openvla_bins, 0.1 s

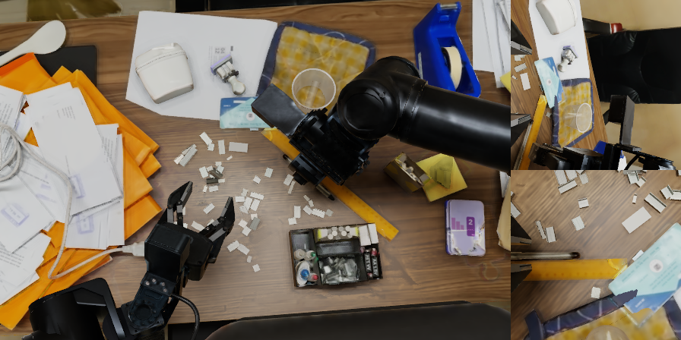R 94 0 869, -4 17 98, 68 -71 15, 20. L -72 43 760, 33 -75 58, 93 36 -7, 59. Camera 911, 0 -21 -98

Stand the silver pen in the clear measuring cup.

128 128 128 128 128 128 46 128 128 128 128 128 128 143
